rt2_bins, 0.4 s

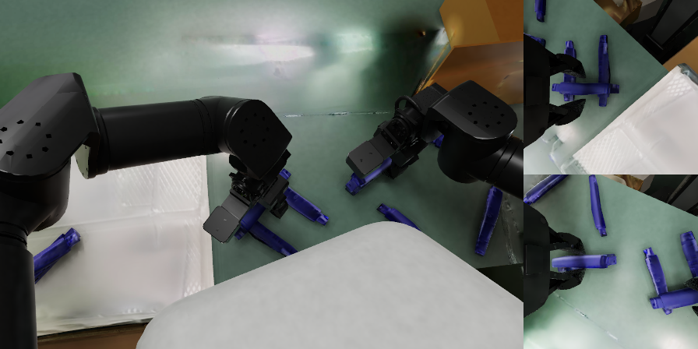R 396 -270 30, 0 1 -100, 88 47 0, 34. L 346 -6 28, 0 0 -100, 71 71 0, 52. Camera 144 21 869, 30 -4 -95, -13 -99 0

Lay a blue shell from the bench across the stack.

0 126 132 146 128 128 129 255 126 137 148 127 128 125 110
